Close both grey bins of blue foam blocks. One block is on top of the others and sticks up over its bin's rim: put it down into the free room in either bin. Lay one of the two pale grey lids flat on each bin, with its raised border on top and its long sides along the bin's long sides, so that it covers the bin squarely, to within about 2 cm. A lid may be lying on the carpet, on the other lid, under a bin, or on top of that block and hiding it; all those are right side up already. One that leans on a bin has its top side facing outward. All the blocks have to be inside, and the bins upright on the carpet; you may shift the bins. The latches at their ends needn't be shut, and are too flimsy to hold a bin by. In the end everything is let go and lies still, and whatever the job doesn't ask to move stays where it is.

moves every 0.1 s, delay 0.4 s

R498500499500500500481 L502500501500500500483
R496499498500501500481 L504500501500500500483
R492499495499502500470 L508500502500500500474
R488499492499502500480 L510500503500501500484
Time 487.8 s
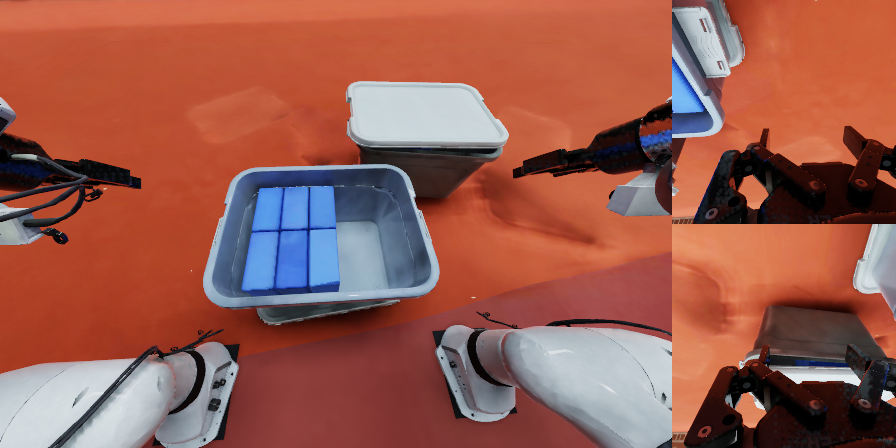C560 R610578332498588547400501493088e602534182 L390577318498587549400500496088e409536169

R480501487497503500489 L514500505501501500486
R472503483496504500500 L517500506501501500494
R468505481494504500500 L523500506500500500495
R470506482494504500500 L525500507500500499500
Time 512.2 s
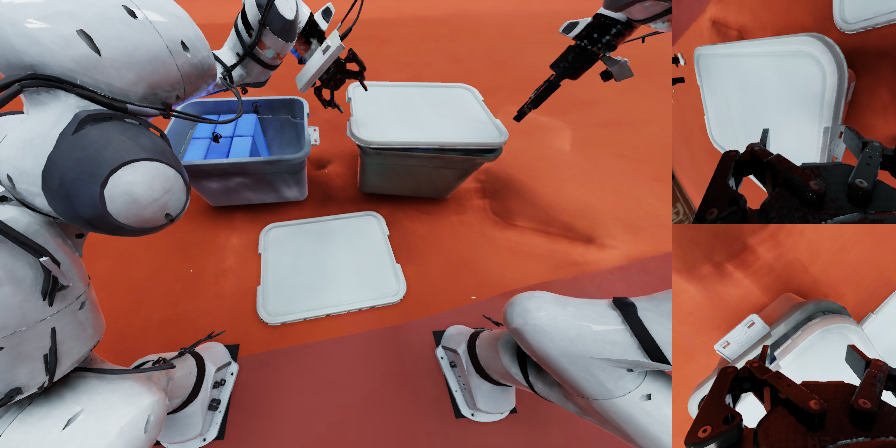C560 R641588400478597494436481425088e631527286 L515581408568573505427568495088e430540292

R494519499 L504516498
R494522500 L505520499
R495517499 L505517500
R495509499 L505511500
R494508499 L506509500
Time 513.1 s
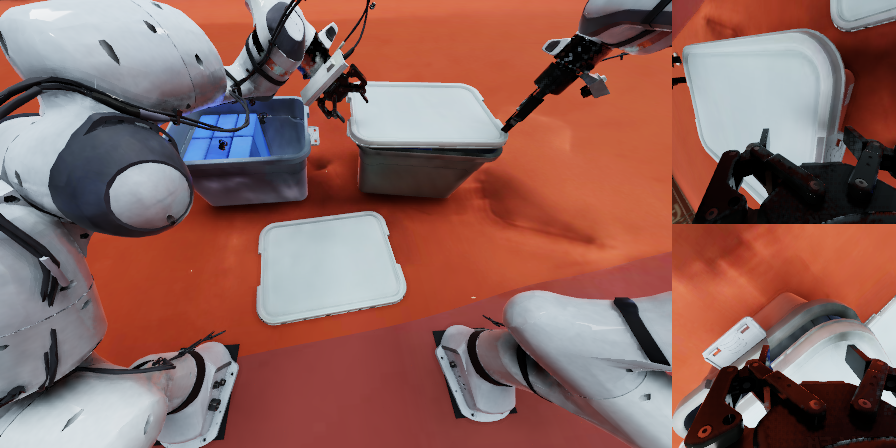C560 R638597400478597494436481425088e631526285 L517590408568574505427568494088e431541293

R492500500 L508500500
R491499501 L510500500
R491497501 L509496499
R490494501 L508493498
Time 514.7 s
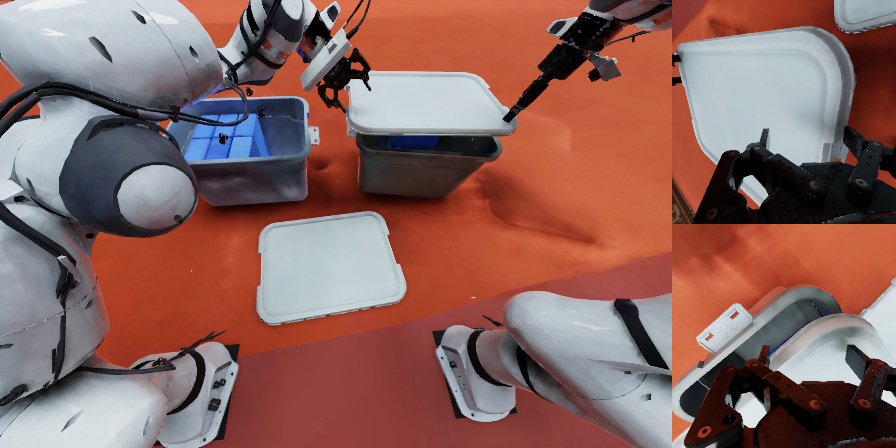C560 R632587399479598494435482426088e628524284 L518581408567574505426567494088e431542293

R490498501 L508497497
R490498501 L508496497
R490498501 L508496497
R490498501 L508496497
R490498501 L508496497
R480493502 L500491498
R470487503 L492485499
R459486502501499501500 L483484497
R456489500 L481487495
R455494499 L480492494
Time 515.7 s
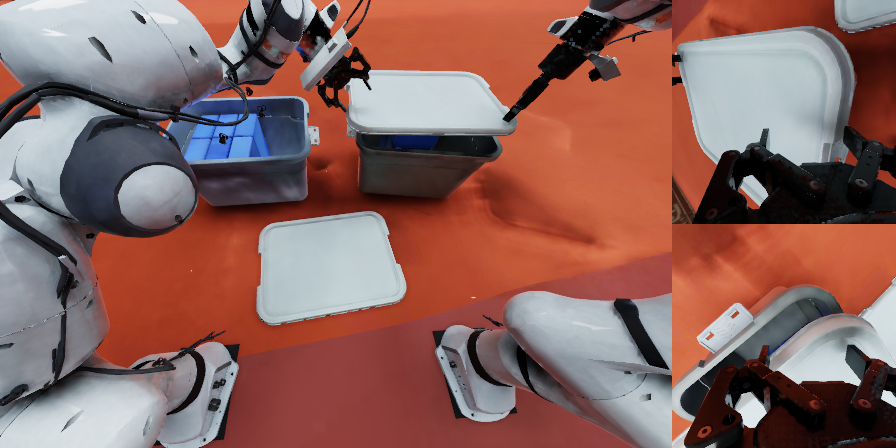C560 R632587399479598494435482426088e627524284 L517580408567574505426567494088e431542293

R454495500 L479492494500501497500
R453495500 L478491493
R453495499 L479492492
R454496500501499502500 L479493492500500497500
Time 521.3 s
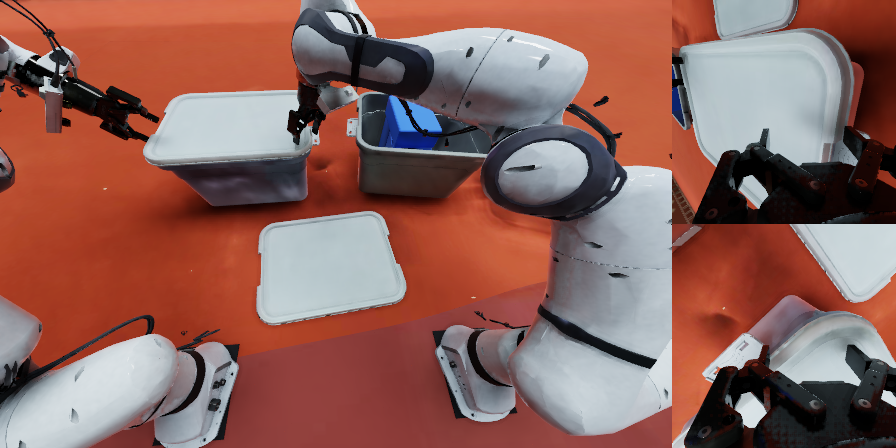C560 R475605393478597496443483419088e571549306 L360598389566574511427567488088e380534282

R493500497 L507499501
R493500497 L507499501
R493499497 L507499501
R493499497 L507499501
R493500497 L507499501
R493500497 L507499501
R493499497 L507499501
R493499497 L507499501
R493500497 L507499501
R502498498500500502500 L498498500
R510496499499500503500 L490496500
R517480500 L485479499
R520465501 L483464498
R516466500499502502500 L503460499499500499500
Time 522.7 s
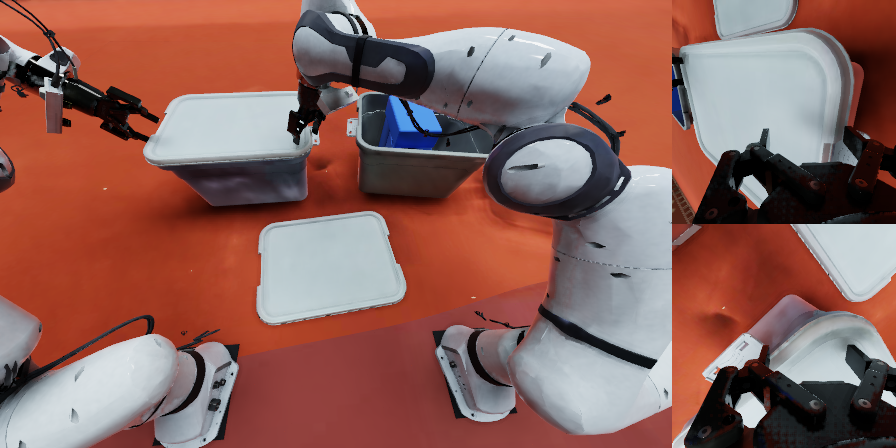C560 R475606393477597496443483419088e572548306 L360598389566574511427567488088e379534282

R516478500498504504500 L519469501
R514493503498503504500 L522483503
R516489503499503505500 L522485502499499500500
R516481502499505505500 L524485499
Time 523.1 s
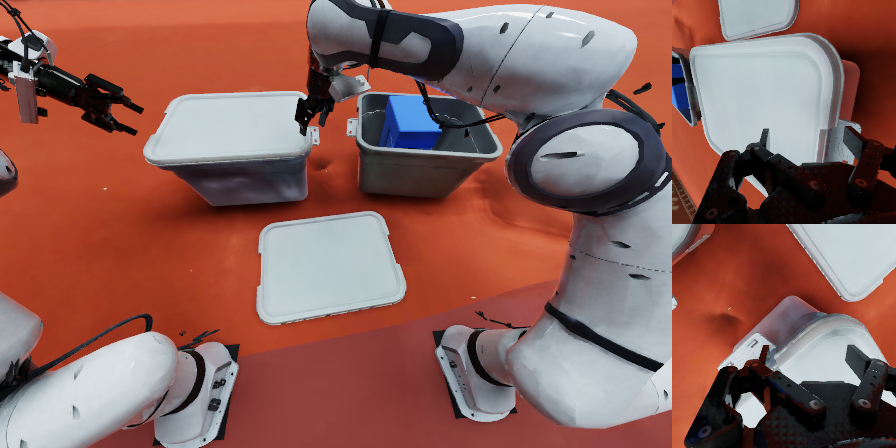C560 R481596393474596495443481420088e577544305 L355589389567573511428568488088e376537283

R523478503498506506500 L534487501
R524480504497506507500 L535490502499500500500
R519484504498506507500 L533493501
R519485503499505506500 L532495501
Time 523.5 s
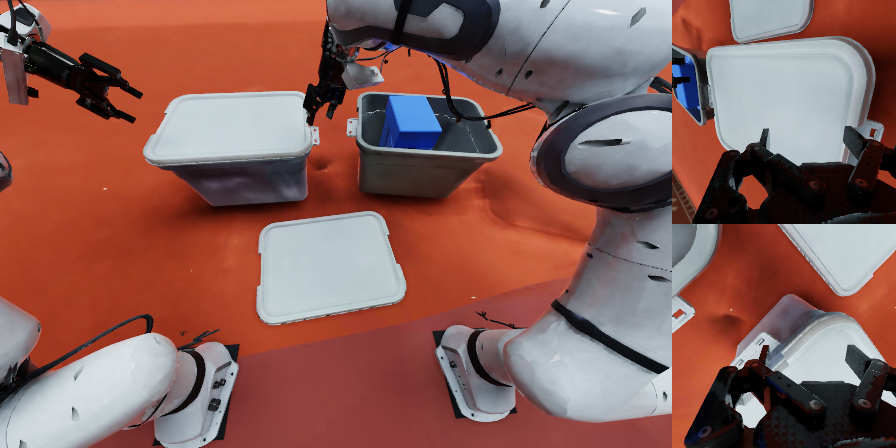C560 R488590395468594494440475424088e583539304 L364580390567573510428568486088e379534282

R517486502499504505500 L533495501500499500500
R515487503498504504500 L534495500
R514489503498505504500 L533497500
R514489503499505504500e507491491 L533498501
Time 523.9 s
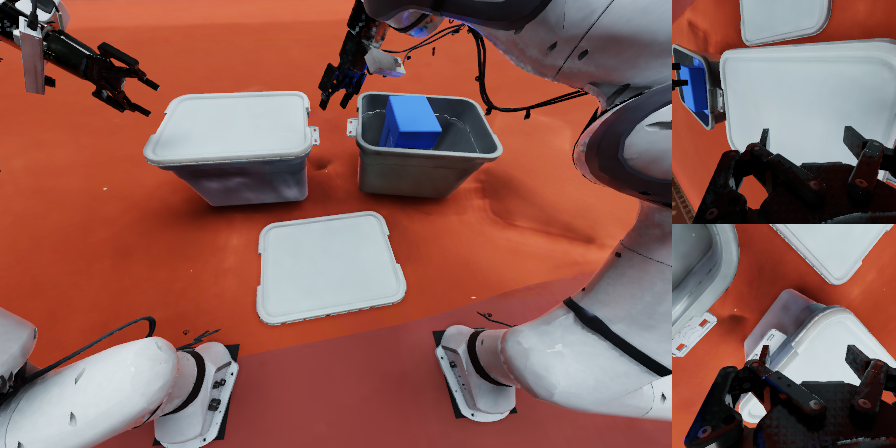C560 R497582397458591494436466430088e592534301 L378576391567573508428568486088e386529279

R515489502499504504500 L534499501
R515490502499504504500 L534498501502501500500
R515491503498504504500 L534499500504501500500
R516491504499505504500 L533499501505501499500
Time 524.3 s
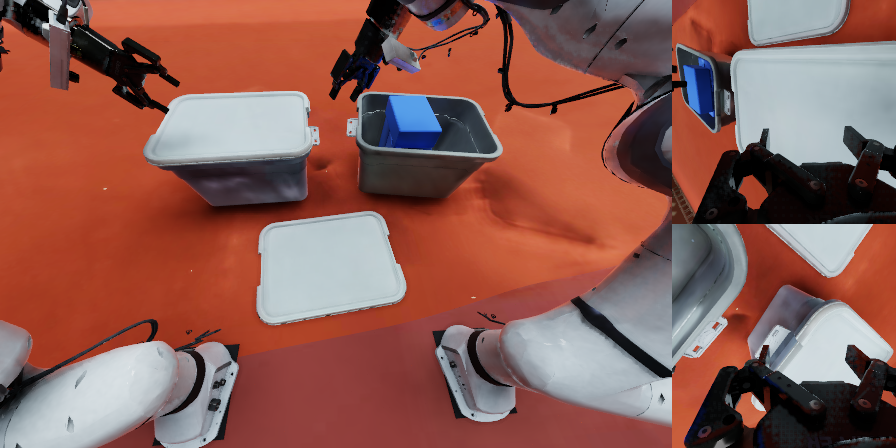C560 R504577399452588495434461436088e597531299 L392575392567574508428568485088e391524276

R515491503499504504500 L534500500505501499500
R515492502499504504500 L534501501505502500500
R515493502498505504500 L534501501505502500500
R516493503499505504500 L533501501505501499500
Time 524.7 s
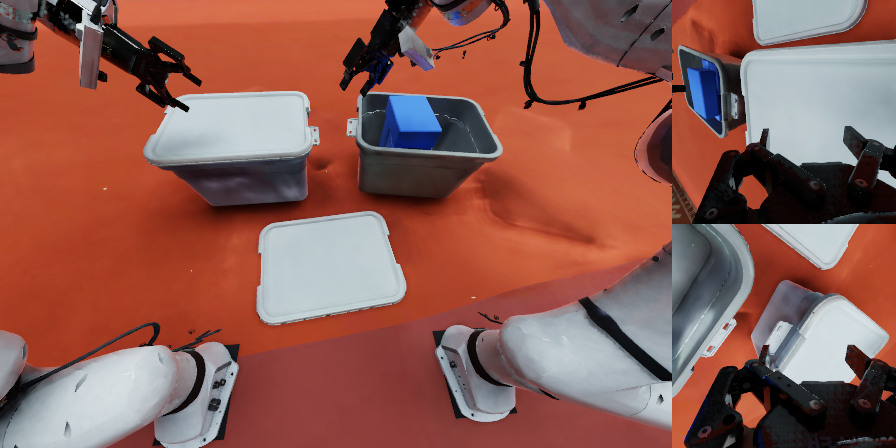C560 R511572401446584497433455442088e601527295 L408574393567573510427568489088e397520272

R516494502499505504500 L532502500505501499500
R516495502499505504500 L533502500505501500500
R517496503499505504500 L535501501505501500500
R517496503499504504500 L534501501505501499500
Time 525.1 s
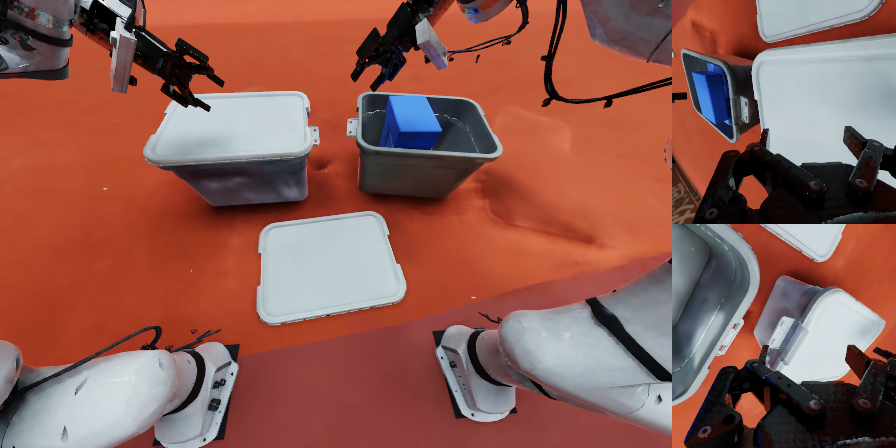C560 R517569402442581498432450447088e604526293 L421574394567573512427568495088e401518268

R517497502499504504500 L533503501505502499500
R518497502498505504500 L532503500505502500500
R517498502499505504500 L533502501505501500500
R517499501499505504500 L533502500505501500500
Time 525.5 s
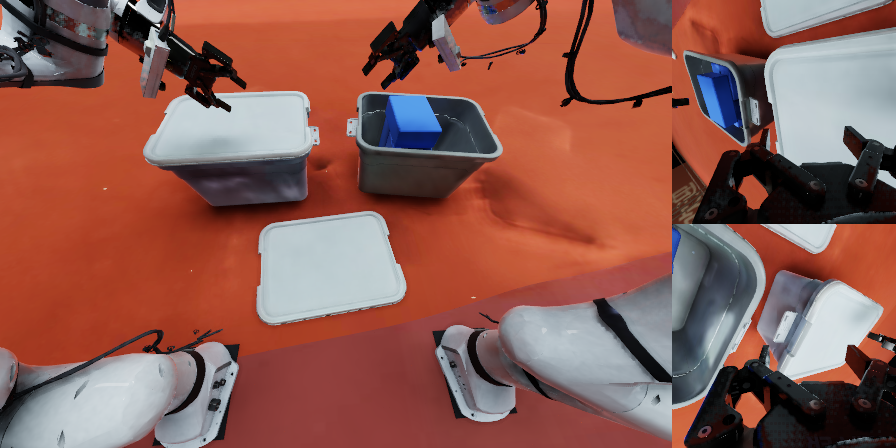C560 R524567404437578501431445453088e607523290 L435575395567572516427568502088e405516266

R517500501499506504500 L532504501506502499500
R518501501499505504500 L532504501506502499500
R517501502499505504500 L533504501505501499500
R517502502498505504500 L533503501505501500500
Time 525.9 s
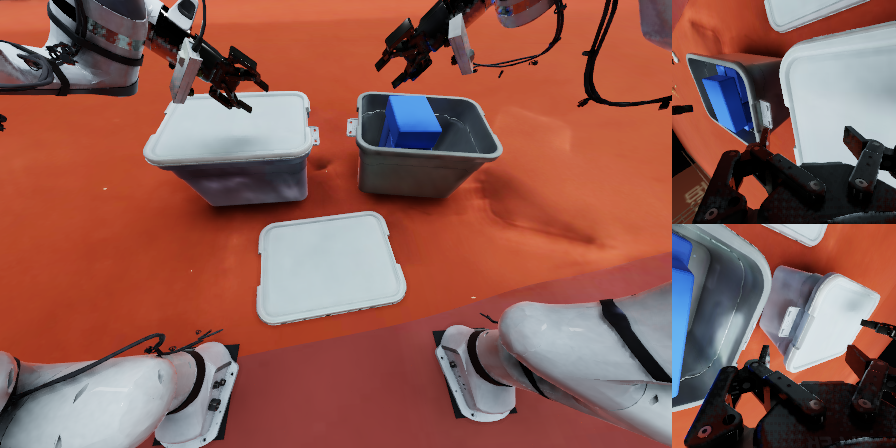C560 R532566405433574504431440459088e610522287 L449576396568571519427567508088e408515264

R517502502499506504500 L533503501505501500500
R517502501499506504500e497494490 L532504501505501500500
R517503500499506503500 L532505502506502500500
R517503501499505503500 L533505502506502499500
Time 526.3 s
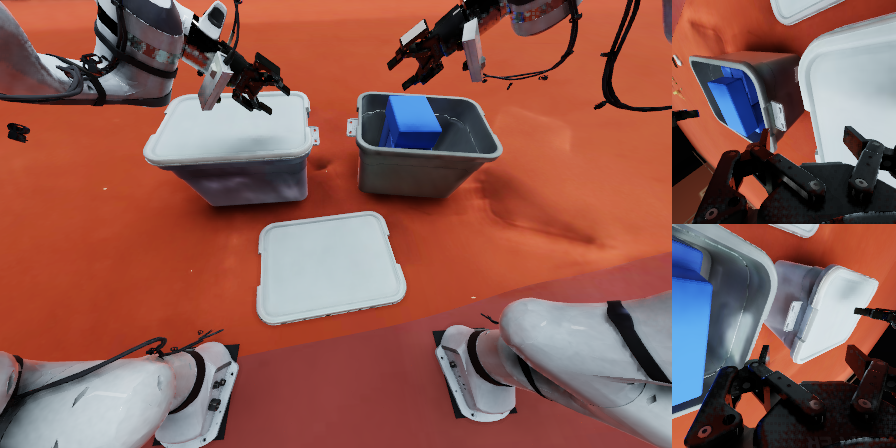C560 R540566407429570508432435466088e612520283 L463578397568570522427567516088e411515264

R517504502499505504500 L532505502505501499500
R518506502499506504500 L532505502505501500500
R518506501499506504500 L533504502506502500500
R516504500499505503500 L533505502506502500500
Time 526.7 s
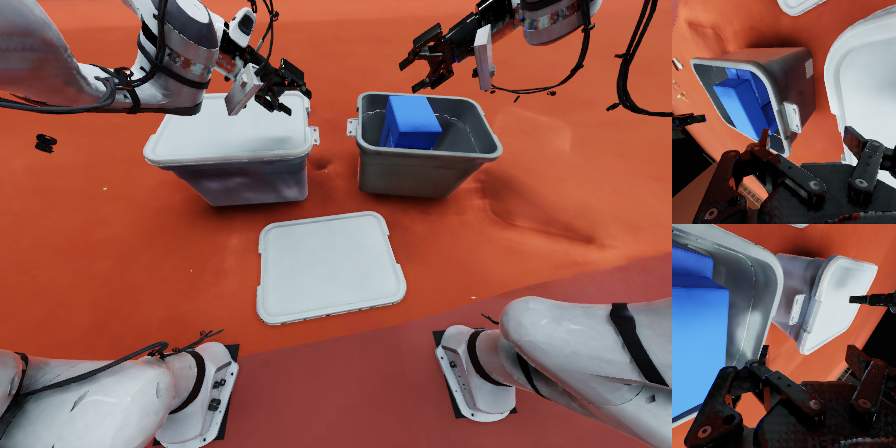C560 R547567407426566512433430474088e612518280 L478579397569568525427564523088e414515264

R517505501499504502500 L532506503505501499500
R517507501 L532505503505501500500
R516507501500502501500 L533504503506502500500
R516506501 L532505503506502500500
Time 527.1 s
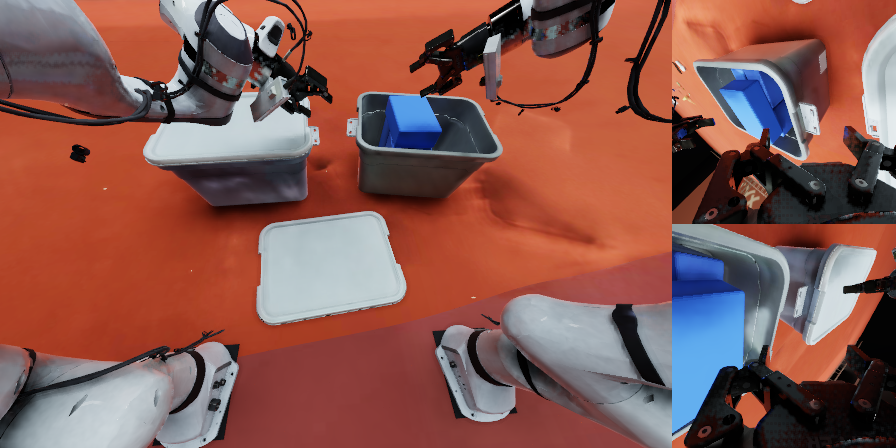C560 R555569409423562517436426481088e613517278 L492581398569566528428562530088e418517266

R517507501500501501500 L532506503506502500500
R516508501 L532506503506502500500
R516508502500501500500 L533505502506501500500
R517509502 L532506502506501500500
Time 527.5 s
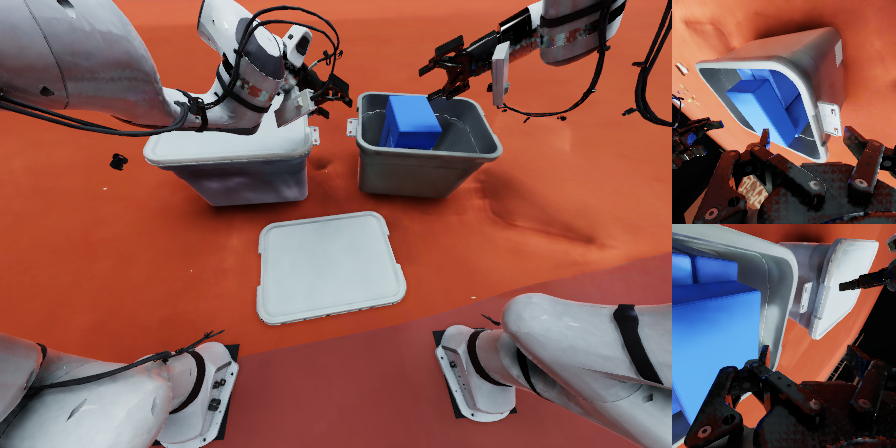C560 R562572409423561520436425484088e615517277 L506583399570564532429559537088e422519270

R516509502500502500500 L532506503506502500500
R515510502 L532506503506502500500
R516510502 L531506504506502500500
R516509502500501500500 L533506503506501500500
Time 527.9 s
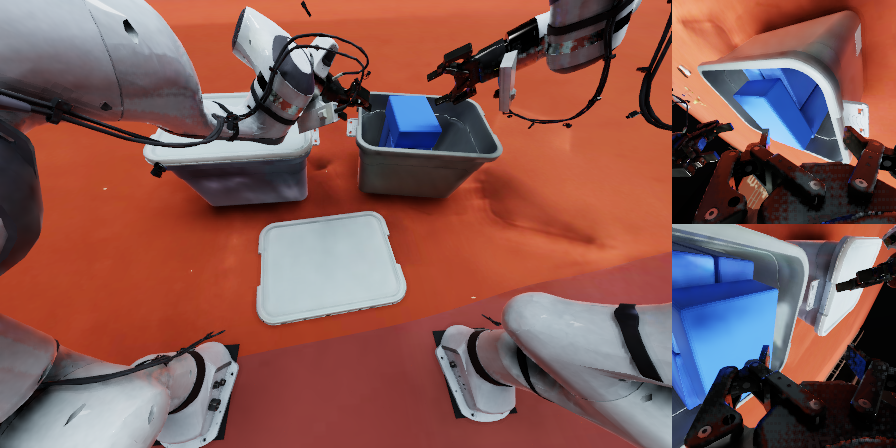C560 R569575410423560521437424485088e617517277 L520585399571561535430556544088e426523274

R516509502 L533506503506502500500
R515510502500501499500 L532507503506502501500
R508507501 L518504502503501501500
R507506502501501500500 L515503503503500500500
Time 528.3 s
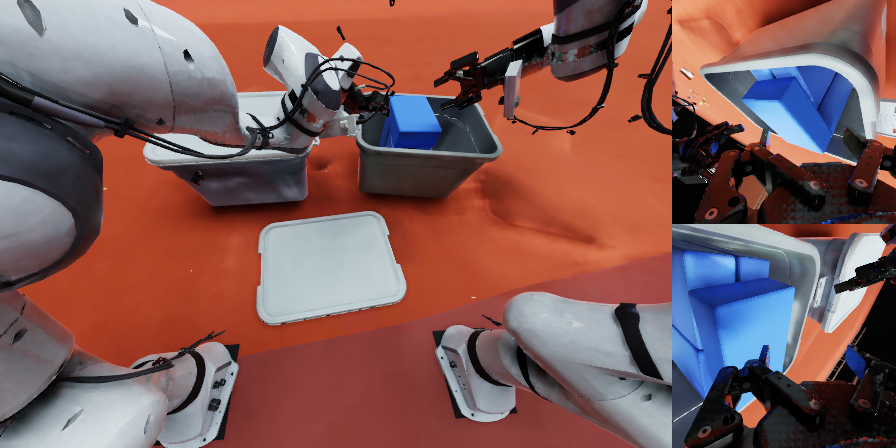C560 R576579411423560522437424486088e619518278 L534587400572558538431552551088e432527278

R507506502 L516503502504501500500
R510507501500501500500 L521505502504501500500
R506504501 L513505501
R504502501 L507501502501500501500
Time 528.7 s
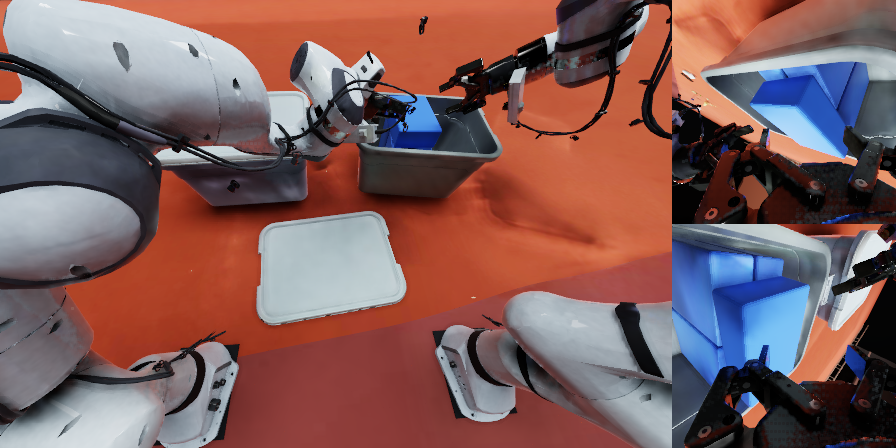C560 R581582412424560523436424487088e621519278 L545590401572556540432548556088e437533282

R503503501500501499500 L506501502501500501500
R505504501 L511503500501500500500
R504504501 L509504501
R503502501 L506502502502500500500
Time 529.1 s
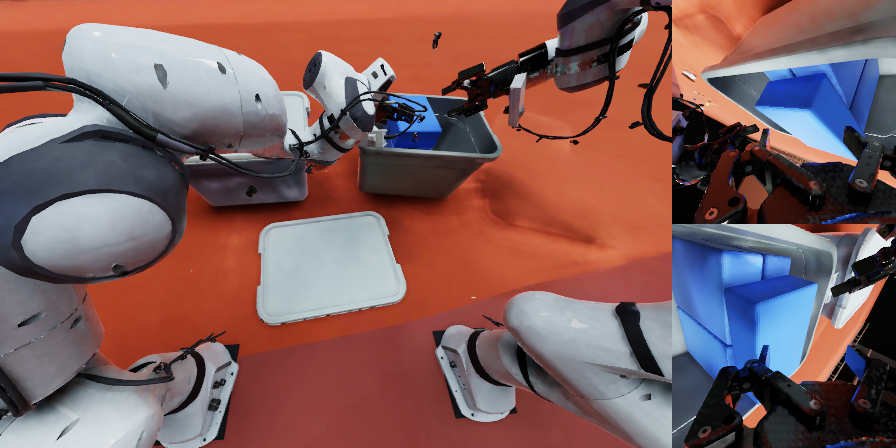C560 R584584412424560524436424488088e622519279 L552591401573554541433545559088e441537284

R503503501 L506501501
R504503501 L507502501
R504502501 L507503501501500501500
R502501501 L503501502
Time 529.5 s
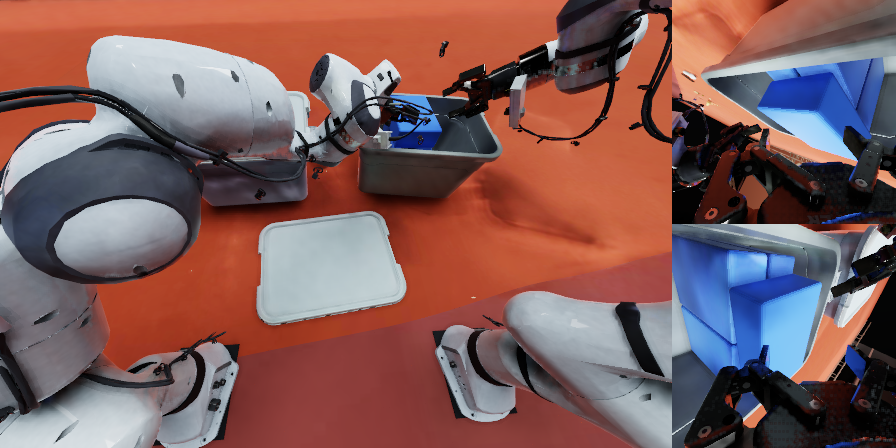C560 R585585412424560525436424488088e622519279 L555592402573554542433544560088e443538285

hold
hold
hold
hold
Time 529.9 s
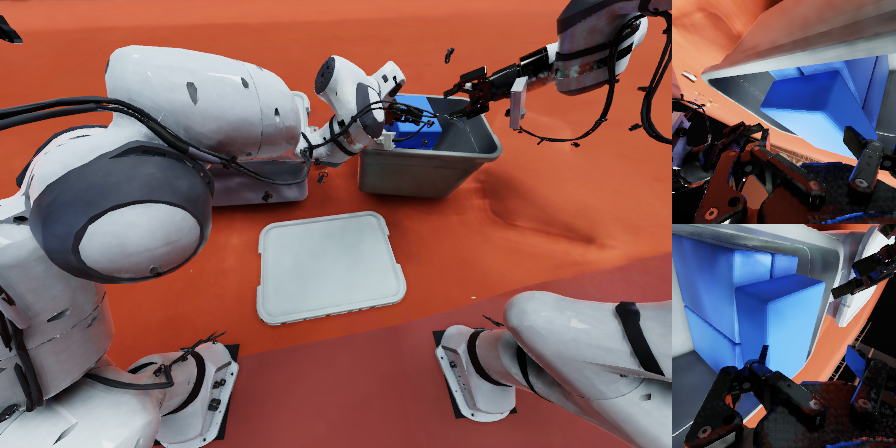C560 R587586413424560525436424489088e623520279 L558592402573554542433543561088e445540285

R499511497500500501500 L500509499
R497523494 L502517497
R496526495 L504521498
R495519499 L505518500
R494510501 L505512501
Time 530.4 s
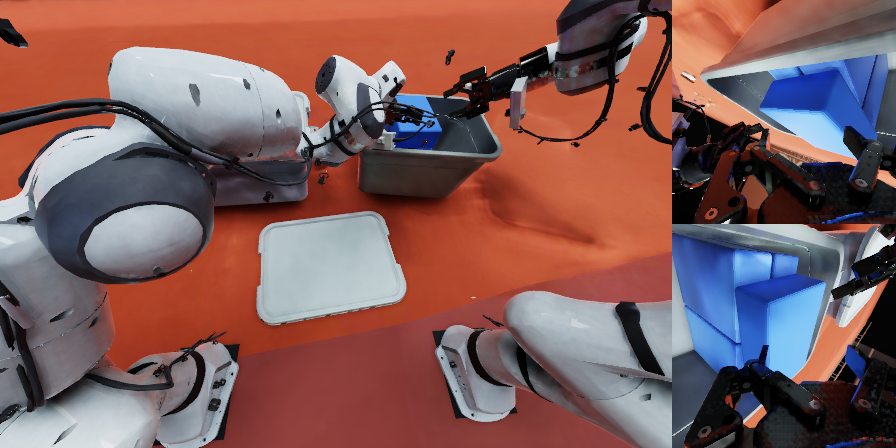C560 R586587412424560525436424488088e623520279 L558592402573554542433543561088e445541285

R494510501 L505509501
R494507500 L506505501
R493504500 L508503501
R492501500 L509501501
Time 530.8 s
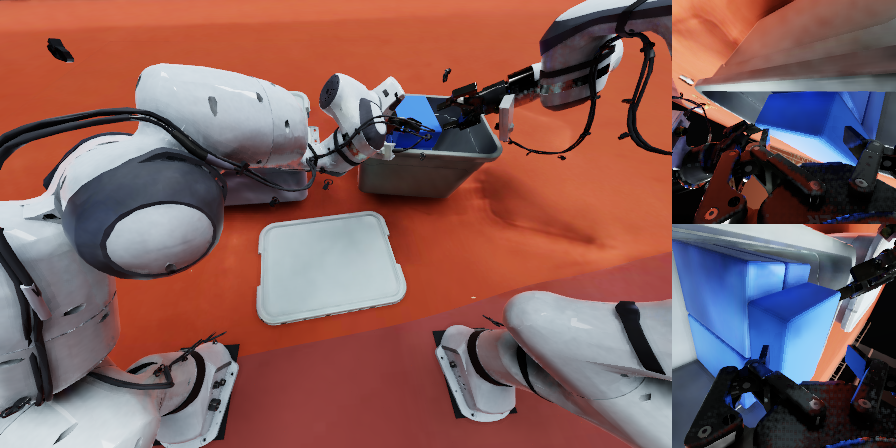C560 R585596411424560525436424488088e624520280 L559600401572554542433543560088e446543287

R491501500 L509501501
R493500500 L506500501
R493500499 L506500500
R494497500499500501500 L505497500499500500500
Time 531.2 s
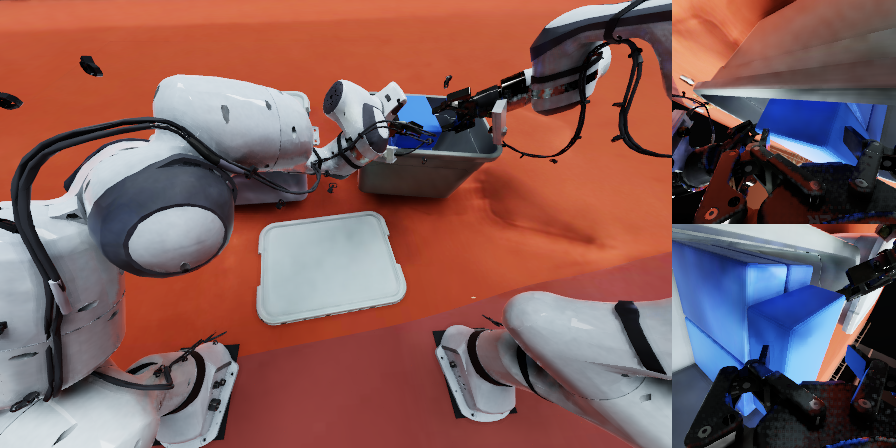C560 R582598411424560525436424488088e624521281 L562602401573554542433543561088e448546288

R494495500498500501500 L504495500498501500500
R494492502495500501500 L504491501496501500500
R494490503493499501500 L504488501494501500500
R494487506491499500500 L504483502492501500500
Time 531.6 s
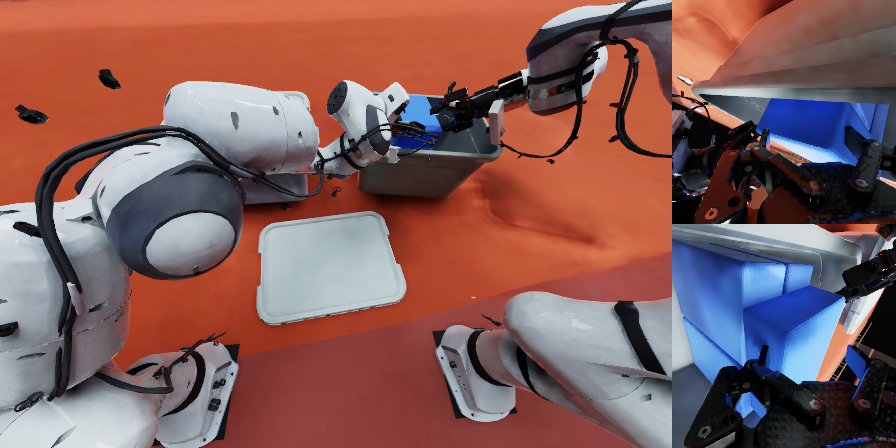C560 R581598411424560525436424488088e623521281 L563602402572554543432543560088e449547288

R495484507490499501500 L504480503490501500500
R494489505494499500500 L504487502494501500500
R495496502 L505496500
R495502499 L506503498
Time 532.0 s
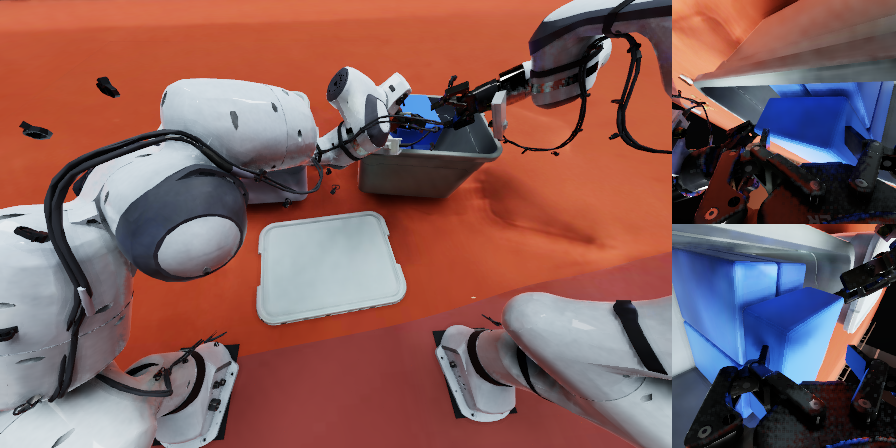C560 R581595412424562522436424494088e623522282 L563599403572557539432547557088e450547287

R495500499 L505500497
R494498499 L503497498
R494498499 L503498498
R494498499 L504498497
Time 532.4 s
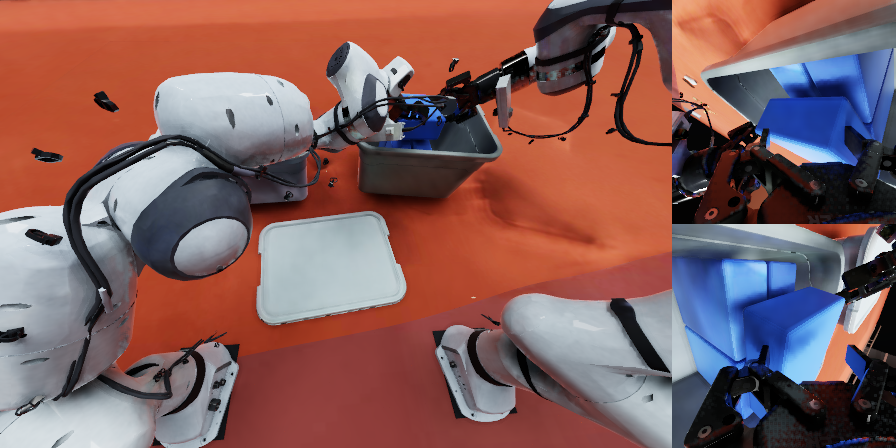C560 R581592414425564517435424499088e624524285 L563595405572560535432550554088e450548288

R494498499 L504498497
R494498499 L504498497
R494498499 L504498497
R494499499 L504498497
R494499499 L504498497
R494499499 L504498497
R493493499496500501500 L504491497496501499500
R492486499492501501500 L504484497492501499500
R490479493488501501500 L504475491488502499500
R489478488486501501500 L505473485487503499500
R489485476490502501500 L504481474491504499500
R488490469495502501500 L503489466495504499500
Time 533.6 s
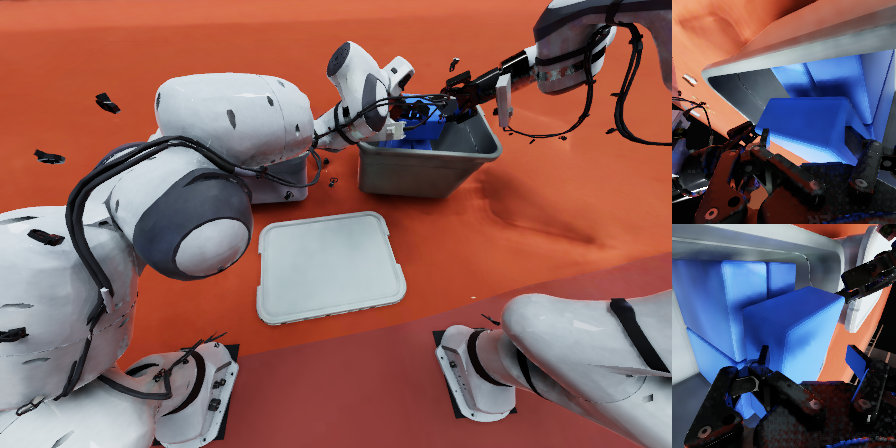C560 R581591414425564516435424502088e624524285 L563594404572561533432552552088e450548288

R488497463498504501500 L503496461498503499500
R488497464499503502500 L503497462499503499500
R488498466499503502500 L502498464499503498500
R488498466499503502500 L502499464499504498500
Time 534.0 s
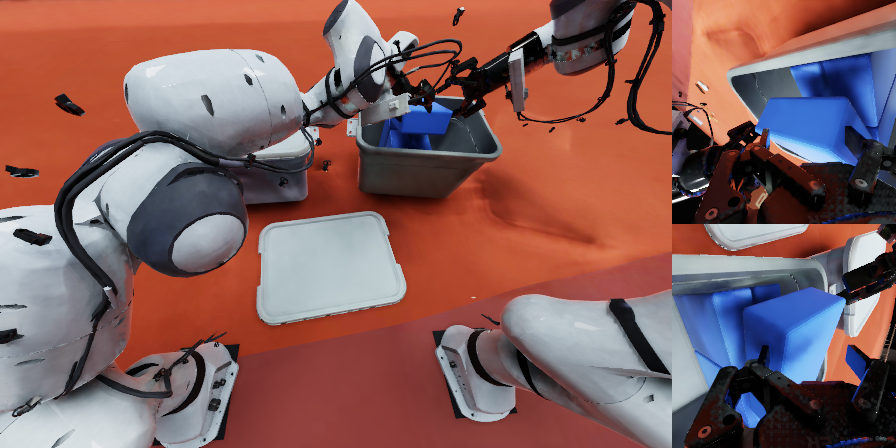C560 R580584407426566507435426515088e622522284 L562585399573565521434560546088e448546287

R488499470 L503499467500503498500
R489499475501502502500 L503499472501503499500
R491501484502501502500 L504503480502502498500
R493503489504500502500 L504505486503501498500
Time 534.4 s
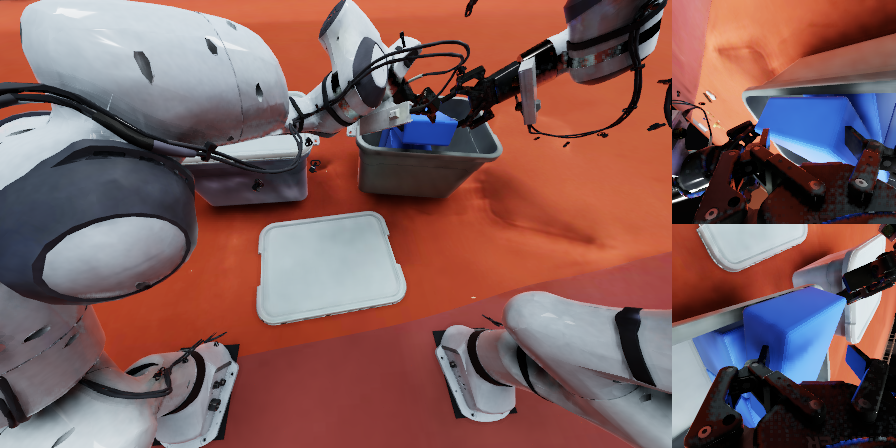C560 R579584393426567510436426520088e613514270 L561585385574566516436560547088e444534280

R493504493504500501500 L503506490504500498500
R494505494503501501500 L503506490503500499500
R501502496 L496502493
R508500497 L490500496
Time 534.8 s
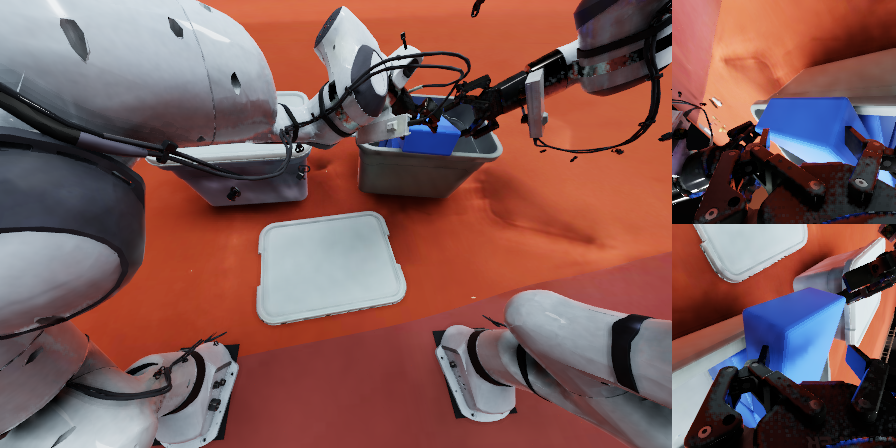C560 R579585384426566513436425520088e604510262 L560585376574565516437560550088e441528275

R515499498501503503500 L481494497
R521499500502506504500 L475490498
R516501496503510506500 L471484494
R508501492503513507500 L471481490
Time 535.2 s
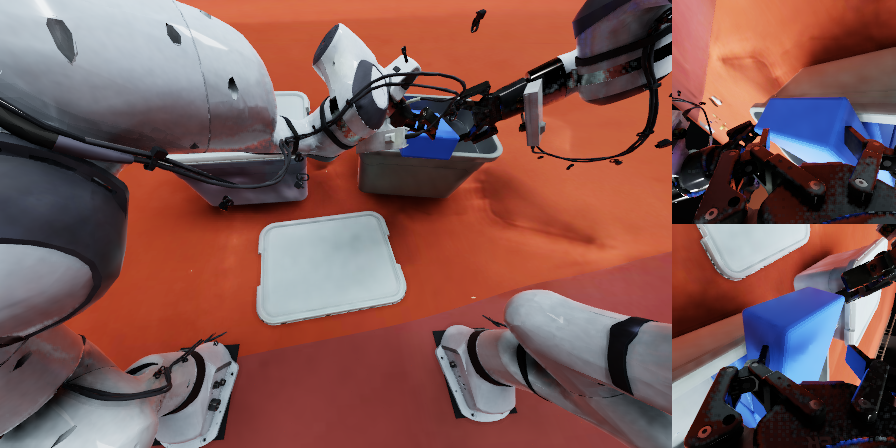C560 R579586382426566515437425518088e601509259 L560587374575564518438558552088e439526273

R504502492503510504500 L479486491
R504503491503510504500 L482497485499500500500
R505502493503513507500 L483507479498499499500
R506505488504516509500 L477508474497498499500
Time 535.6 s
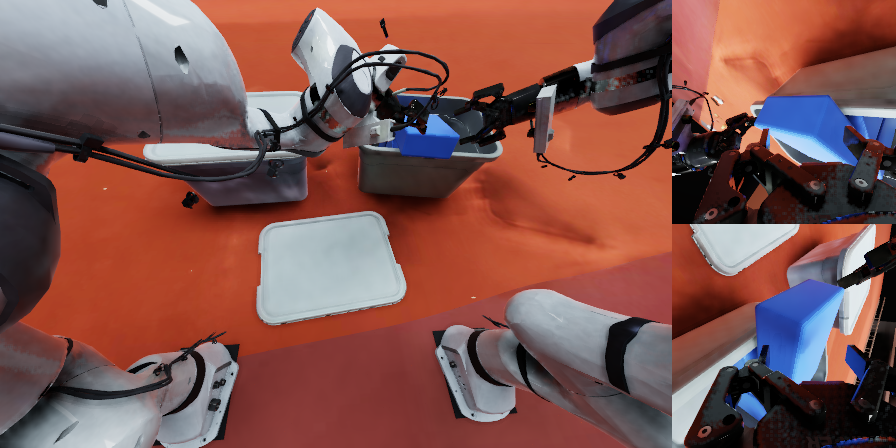C560 R585586381423558527447419523088e599509256 L549581372575564518438559552088e434521267

R503505486504516508500 L475504474498498500500
R502504488504516507500 L476507476497498500500
R503505489504516507500e481504473 L477510477496498500500
R503505488504516508500e484504473 L476510477496499500500
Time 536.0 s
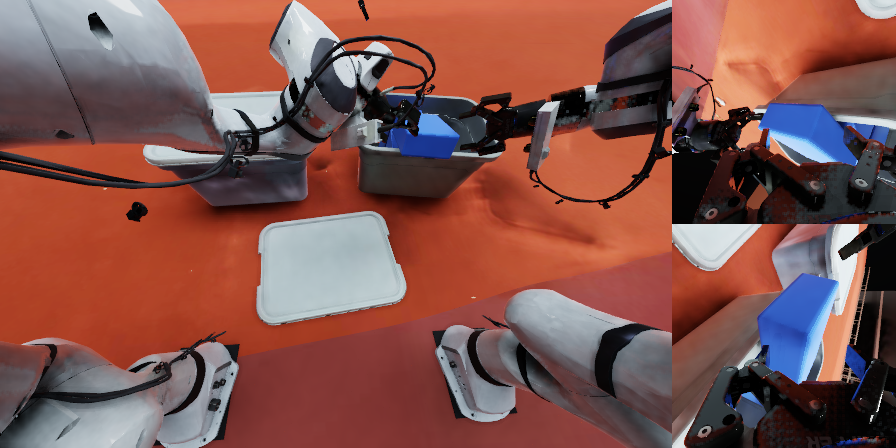C560 R586587378423551539457414528088e592509250 L543581366575563517438560550088e429517261

R502505488504516508500 L475508477495499500500
R503504489504514507500 L476508479494499500500
R502503491503512506500 L480508483495499501500
R502503494503510505500 L485506487496499500500
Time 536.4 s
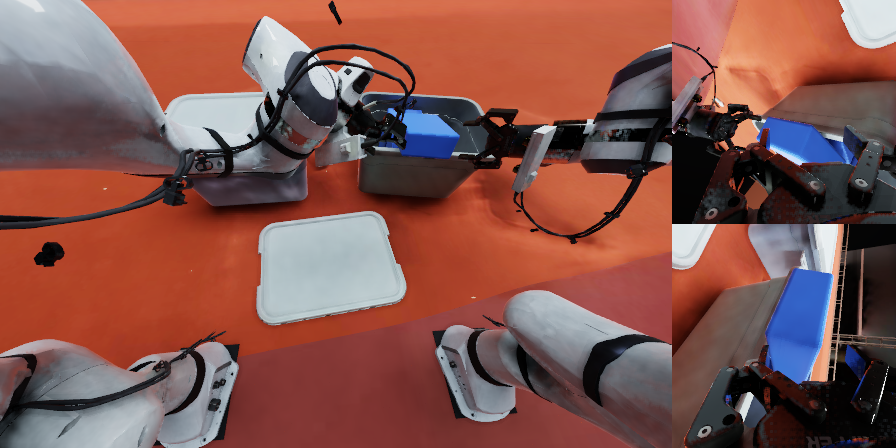C560 R587588374429540558475409532088e582510240 L535583355575564516437563546088e425512251

R502503496502506502500 L491503493
R501503496501505501500 L491503494498499500500
R501501498501505502500 L491503494498500500500
R500502497501505502500 L490504493498500500500
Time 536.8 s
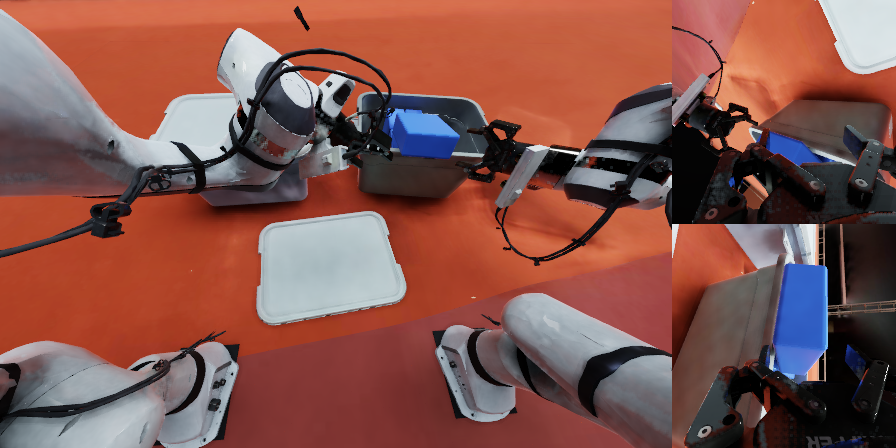C560 R588590370438530572491405531088e577512232 L527586347575565512436566540088e421510244

R500503497501504502500 L491503495498499500500
R502502498501504501500 L493503495
R501502498501504501500 L493503495498500500500
R501502497501505501500 L492502495
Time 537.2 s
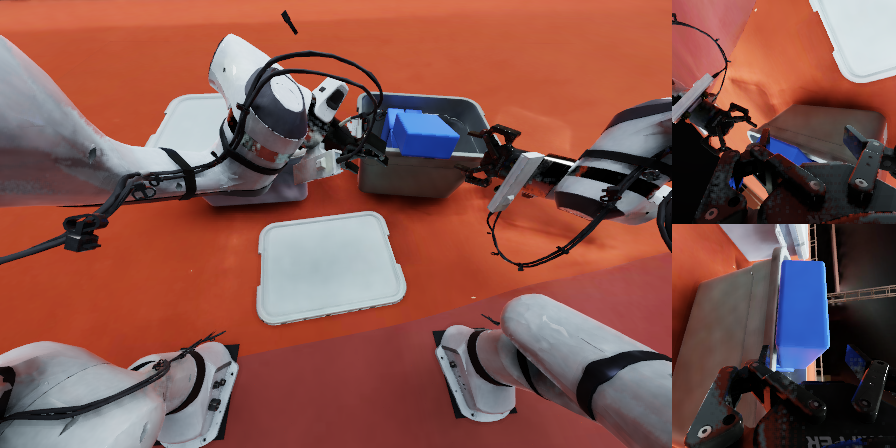C560 R587591369442526577496405530088e575514228 L524587344575566510436567538088e420509241

R501501497500504501500 L493502496
R501502498 L495501498
Re504499499 L498501499
R502500500e505498500
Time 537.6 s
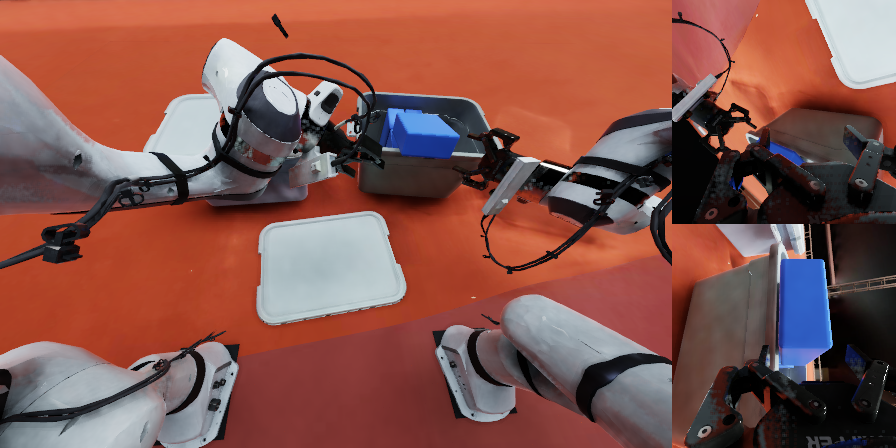C560 R587591368445524580500404528088e573514226 L522588342575566509436568536088e419509239

R502500500
R502500500
hold
hold
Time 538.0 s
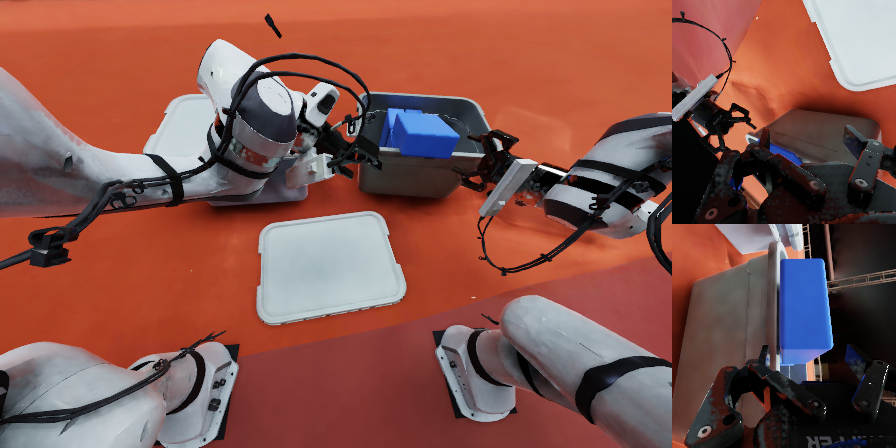C560 R587592368447523581502404529088e573515225 L521588342575566508436568536088e419509238

hold
hold
R494502510500502501500
R487504520500503501500
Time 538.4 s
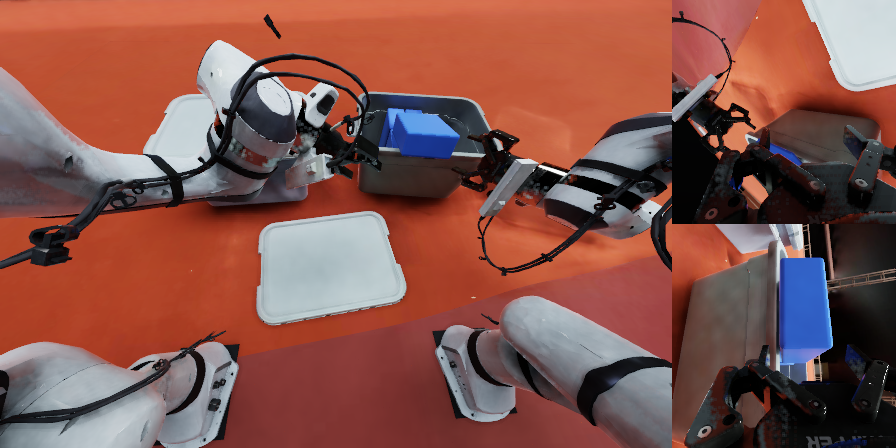C560 R587592368447524582502404529088e574515225 L520589342575566508436568536088e419509238

R482507527
R485507525
R493504516
R495503512
R494502511
R494502509
